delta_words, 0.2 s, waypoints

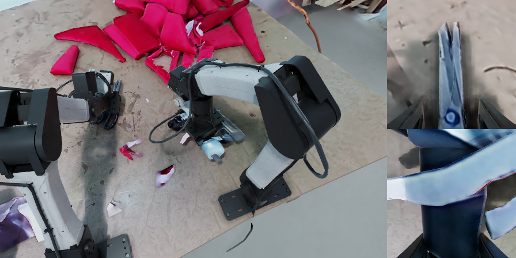R 30 647 355, 7 99 -10, 82 0 57, 42. L -290 695 546, 5 69 73, 100 -1 -7, 47. Camera 709, 0 86 52, 100 0 0

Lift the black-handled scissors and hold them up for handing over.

R left 67 down 4 away 17 tipaway 6 cw 6 tipleft 4 close 42 L down 3 near 2 tipnear 1 close 1
